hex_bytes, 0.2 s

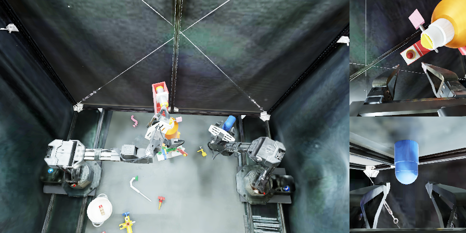R 353 1143 512, 49 49 72, -82 -1 57, 60. L -30 831 435, 17 23 96, -48 87 -12, 61. Camera 1226, 4 90 44, 100 -4 0

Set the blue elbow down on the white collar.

81880486A8178097F900D800802807800800800047
